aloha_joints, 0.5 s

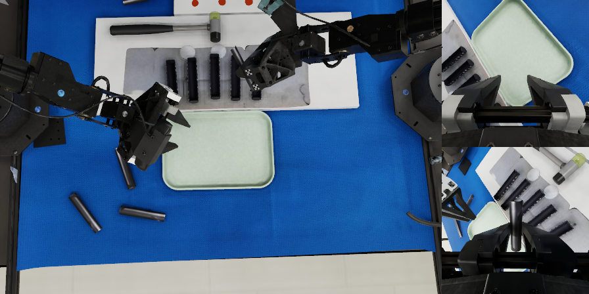R joints -5 -4 42 -3 5 45, 40 -45 124, 8 72 -69, 69 -54 -48, 15. L joints -13 -3 48 7 6 23, -81 89 85, -11 -63 -77, -76 55 -34, 42. Camera -268 10 925, 19 -1 -98, -4 -100 0
[-0.223, -0.058, 0.837, 0.119, 0.098, 0.408, 0.66, -0.091, -0.062, 0.732, -0.050, 0.093, 0.794, 0.24]

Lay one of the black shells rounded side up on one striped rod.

[-0.333, -0.073, 0.736, 0.013, 0.523, 0.601, 0.67, -0.089, -0.001, 0.585, -0.039, 0.449, 1.060, 0.00]
